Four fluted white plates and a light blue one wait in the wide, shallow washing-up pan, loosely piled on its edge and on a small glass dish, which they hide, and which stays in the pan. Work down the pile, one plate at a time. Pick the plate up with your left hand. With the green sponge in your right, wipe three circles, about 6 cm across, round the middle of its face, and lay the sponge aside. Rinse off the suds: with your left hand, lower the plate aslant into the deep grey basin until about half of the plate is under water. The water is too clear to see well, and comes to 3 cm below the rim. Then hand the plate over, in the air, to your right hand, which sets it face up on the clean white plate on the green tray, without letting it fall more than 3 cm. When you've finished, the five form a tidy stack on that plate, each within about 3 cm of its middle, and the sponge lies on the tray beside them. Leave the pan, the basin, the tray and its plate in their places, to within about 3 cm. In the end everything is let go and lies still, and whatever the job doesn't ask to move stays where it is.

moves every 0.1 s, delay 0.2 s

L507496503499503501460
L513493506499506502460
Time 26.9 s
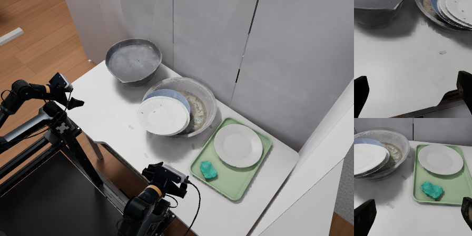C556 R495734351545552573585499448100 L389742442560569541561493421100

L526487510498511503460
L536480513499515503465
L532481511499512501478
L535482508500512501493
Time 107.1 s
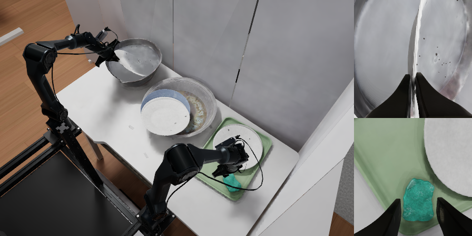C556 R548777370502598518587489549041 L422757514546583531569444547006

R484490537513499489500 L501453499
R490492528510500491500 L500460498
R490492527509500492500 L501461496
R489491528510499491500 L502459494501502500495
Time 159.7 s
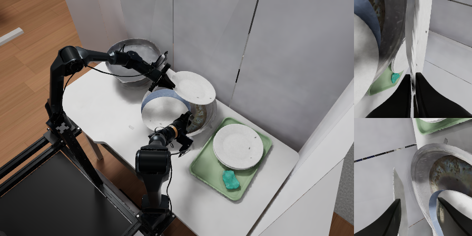C556 R512755419554547569454586477041 L496748457582548470554418517006

R500498501 L520507473502512494496
L517504477502510495496
L512501481502508495496
L510499483501507496496
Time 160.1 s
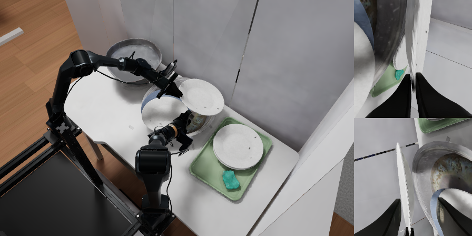C556 R512754420555547570455586478041 L504754450581545463552415508006

L508498485501507496496
L507498486500506496496
L506498486500506496496
L506497486500506496496
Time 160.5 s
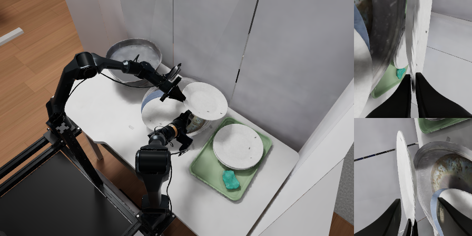C556 R512754420555547570455586478041 L507756446580544460550414505006

L506497485501506496496
L506496486501506497496
L504495488500505497496
L502494491499504497496
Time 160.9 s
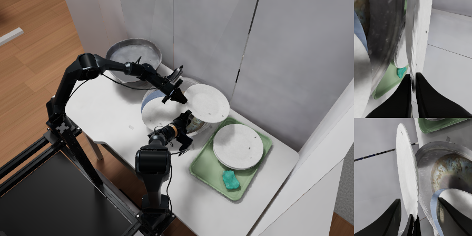C556 R512754420555547570455586478041 L508757444580543458549413503006

L500494492500504498496
L500494492500504498496
L500494492499504498496
L500494492499504498496
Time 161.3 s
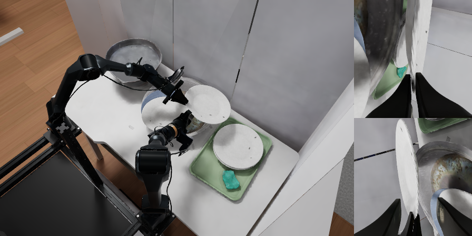C556 R512754420555547570455586478041 L509758443580543458548412502006

L500495494500503498496
L500497496
L500498498
hold
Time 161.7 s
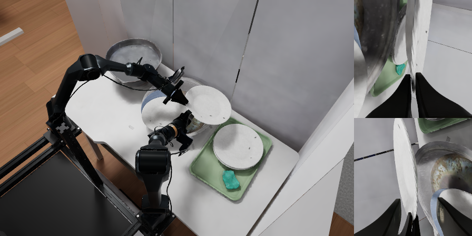C556 R512754420555547570455586478041 L509757442579542455547412501006

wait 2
R506504507499500499500
R511506513498499498500
R510506513
R510507512
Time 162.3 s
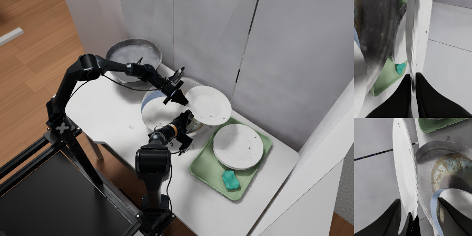C556 R512755421555547569455586477041 L509756442579541455547412500006

R507509511
R507509511499498501500
R505507508
R504507507
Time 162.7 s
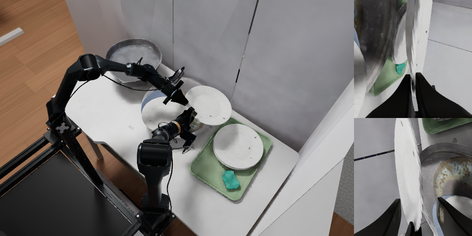C556 R516757425555546569457587476041 L509756442579541455547412501006

R503507506
R504507507
R504507507
R504507507
